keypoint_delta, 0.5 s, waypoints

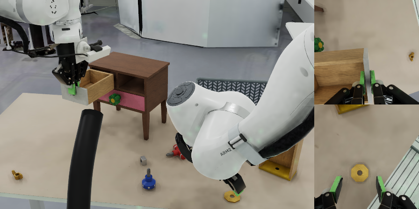R 191 620 736, 43 87 24, 49 0 -87, 61. L -247 456 967, 0 100 0, -49 0 -87, 9. Camera 671, 0 46 89, 100 0 0

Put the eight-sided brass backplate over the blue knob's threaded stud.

R514540510506498493498499503 L508501515508500509499499494
